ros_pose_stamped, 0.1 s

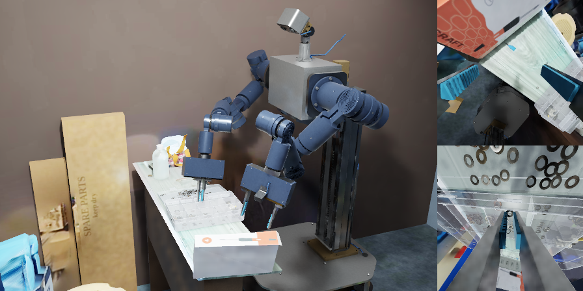R 468 75 49, 22 32 -92, -98 6 -21, 9. L 390 426 132, 30 -1 -95, 62 -75 20, 92. Camera 952 1616 860, -32 -88 -34, -94 34 0
right_pose: {position: {x: 0.4684, y: 0.0747, z: 0.0486}, orientation: {x: -0.683, y: 0.702, z: 0.041, w: 0.195}}
right_gripper: {position: 0.0088}
left_pose: {position: {x: 0.3898, y: 0.4262, z: 0.1319}, orientation: {x: 0.926, y: 0.345, z: 0.140, w: 0.057}}
left_gripper: {position: 0.0917}

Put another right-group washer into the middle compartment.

right_pose: {position: {x: 0.4706, y: 0.0797, z: 0.0366}, orientation: {x: -0.684, y: 0.702, z: 0.045, w: 0.193}}
right_gripper: {position: 0.0055}
left_pose: {position: {x: 0.3886, y: 0.4241, z: 0.1309}, orientation: {x: 0.926, y: 0.345, z: 0.140, w: 0.057}}
